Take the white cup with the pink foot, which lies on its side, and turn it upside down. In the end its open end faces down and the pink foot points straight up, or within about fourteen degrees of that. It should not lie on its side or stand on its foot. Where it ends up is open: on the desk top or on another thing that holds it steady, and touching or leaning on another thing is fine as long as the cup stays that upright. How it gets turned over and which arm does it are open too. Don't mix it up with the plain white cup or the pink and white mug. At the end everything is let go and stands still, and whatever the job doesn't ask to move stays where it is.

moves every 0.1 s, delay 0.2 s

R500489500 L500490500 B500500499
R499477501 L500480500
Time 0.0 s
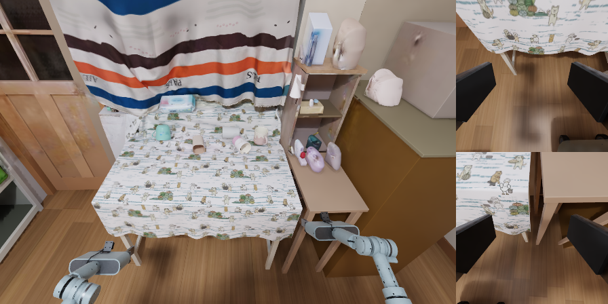C540 R597705383497572570600501504087e607656241 L399720357499574567600501501088e395656216 E500540

R503459498496500500500 L500463501
R508446494492500499500 L500450500
R514442492487500499500 L501442501
R518448488482499500500 L501440501
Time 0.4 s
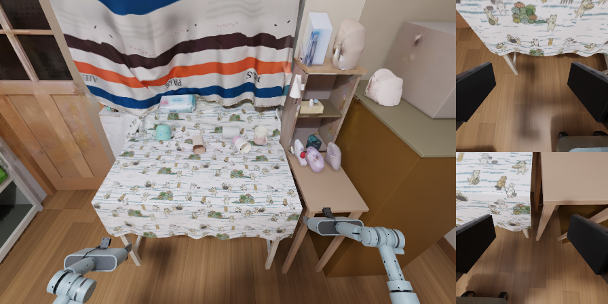C540 R597694381497576565600500505087e608655246 L398710356498575566600501501088e394656217 E500540

R520456490481499500500 L501447502
R520465489481499499500 L501455502
R514477493487500499500 L501469501
R509485497492500500500 L501480502
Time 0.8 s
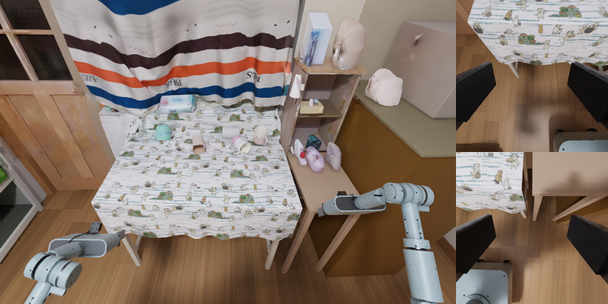C540 R605675374498591541600500506087e613648266 L398687356498575566600501501088e392656221 E500540

R503495498496500501500 L500491501
R501497503 L500497501
hold
hold
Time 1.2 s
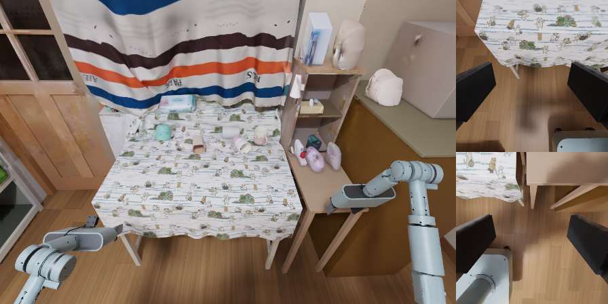C540 R609670372499595530600500505087e615643276 L398680356498575566600501501088e391656224 E500540

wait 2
B505499503
B510498506
B515497508
B518495509
B519494510
B519494511
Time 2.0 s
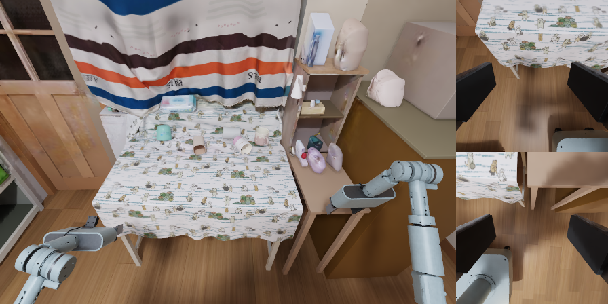C540 R609670372499595530600500505087e615643276 L399680356499575566600501501088e391656224 E500540

B519494511
B519494511
B519494511
B519494511
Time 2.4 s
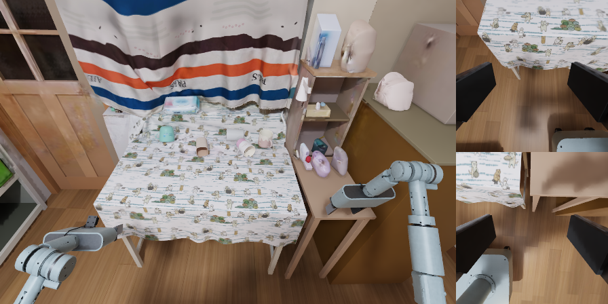C540 R609670372499595530600500505087e615643276 L399680356499575566600501501088e391656224 E500540

B519494511
B519494511
B519494511
B519494511
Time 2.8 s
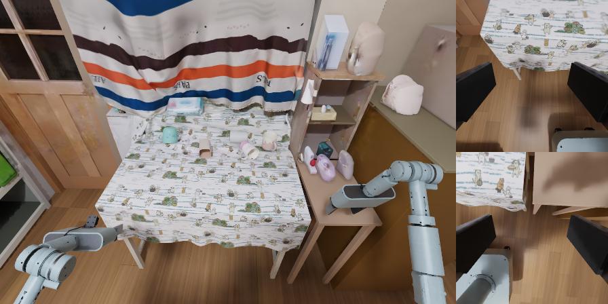C540 R609670372499595530600500505087e615643276 L399680356499575566600501501088e391656224 E500540

B519494511
B519494511
B519493511
B519493511
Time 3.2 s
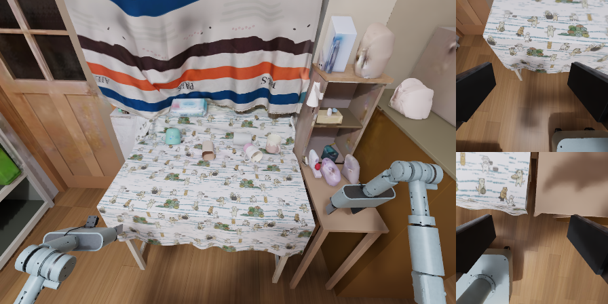C540 R609670372499595530600500505087e615643276 L399680356499575566600501501088e391656224 E500540

B519493511
B519494511
B519494511
B519494511
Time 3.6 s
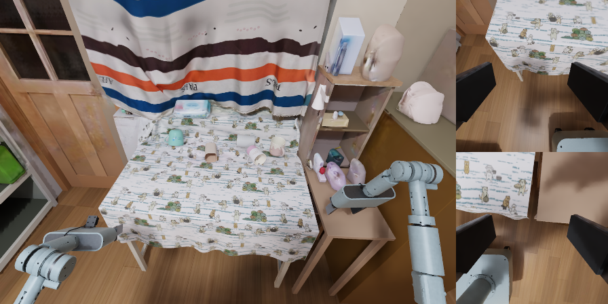C540 R609670372499595530600500505087e615643276 L399680356499575566600501501088e391656224 E500540

B519494511
B519494511
B519494511
B519494511
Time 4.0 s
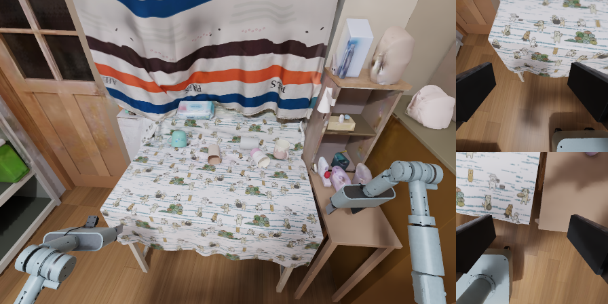C540 R609670372499595530600500505087e615643276 L399680356499575566600501501088e391656224 E500540

B519494511
B519494511
B519493511
B519493511
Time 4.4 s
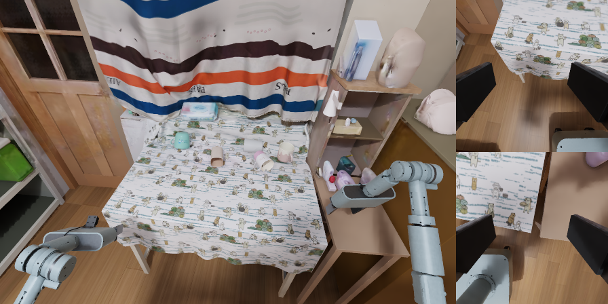C540 R609670372499595530600500505087e615643276 L399680356499575566600501501088e391656224 E500540

B519493511
B519494511
B519494511
B518494511
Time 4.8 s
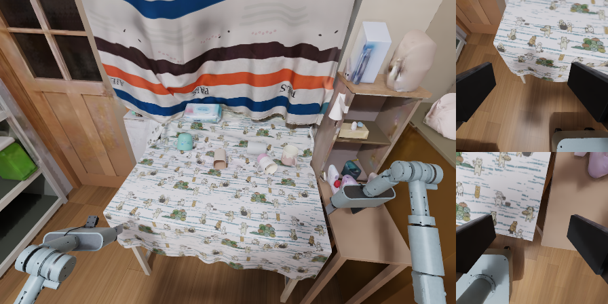C540 R609670372499595530600500505087e615643276 L399680356499575566600501501088e391656224 E500540

B518494511
B518494511
B519494511
B519494511
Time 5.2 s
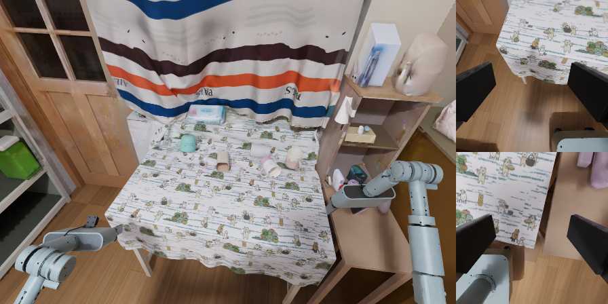C540 R609670372499595530600500505087e615643276 L399680356499575566600501501088e391656224 E500540

B519493511
B519493511
B519493511
B519494511
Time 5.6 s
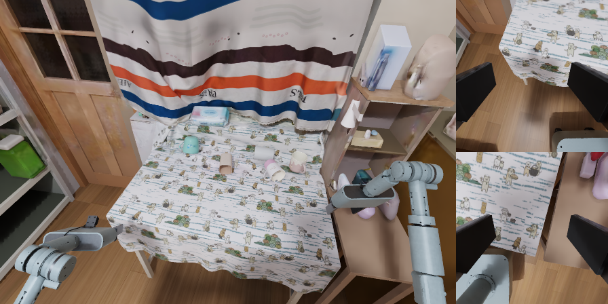C540 R609670372499595530600500505087e615643276 L399680356499575566600501501088e391656224 E500540

B519494511
B519494511
B519494511
B519494511
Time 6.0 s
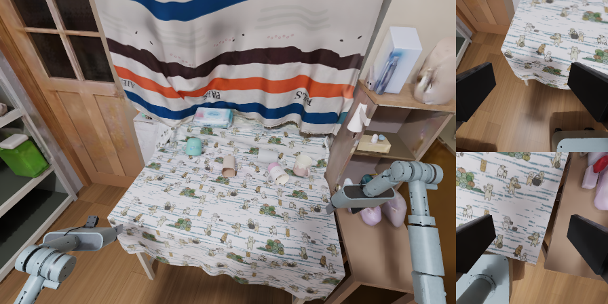C540 R609670372499595530600500505087e615643276 L399680356499575566600501501088e391656224 E500540

B519494511
B518493511
B518493511
B518493511
